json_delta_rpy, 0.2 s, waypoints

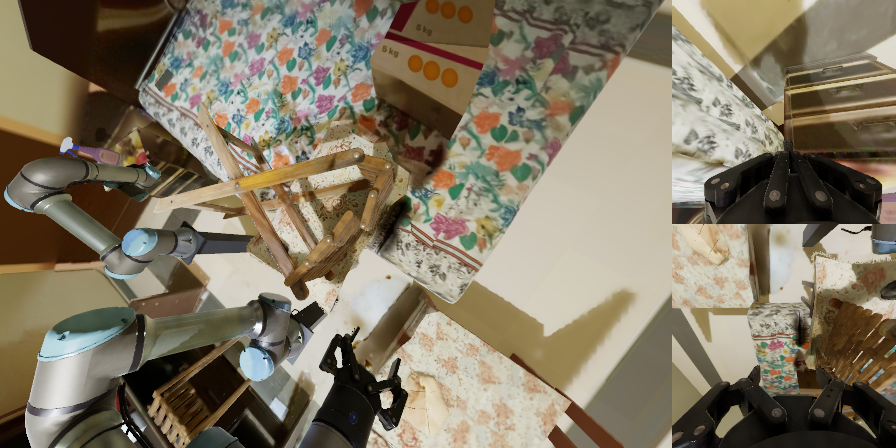R 372 -584 1004, 47 2 -88, 2 100 3, 87. L 144 1070 458, 40 53 -75, -80 60 0, 0. Camera 555 -513 1458, -6 28 -96, 54 -80 -27

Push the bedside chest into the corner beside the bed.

{"left": {"position": {"x": 12.3, "y": 13.6, "z": 5.9}, "rotation": {"roll": 0.5, "pitch": -0.1, "yaw": 1.5}}}
